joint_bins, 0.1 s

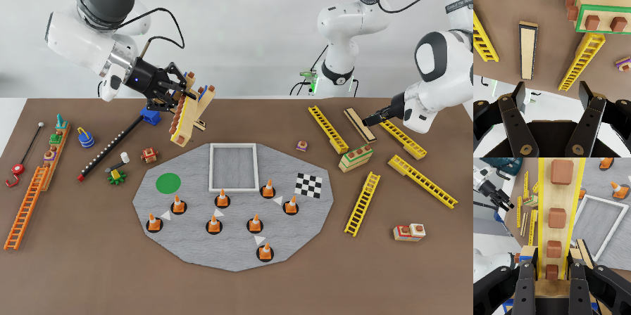R joints -13 -25 22 -143 70 112 -46, 413 -134 260, 4 81 -59, 37 -56 -74, 33. L joints 7 -8 0 -134 -11 98 -16, 350 423 128, -43 -26 -86, 50 -87 1, 72. Camera 1055 -45 890, -59 4 -81, 3 100 3

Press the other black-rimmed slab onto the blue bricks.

124 130 124 130 124 119 145 0 128 129 128 122 132 134 132 209
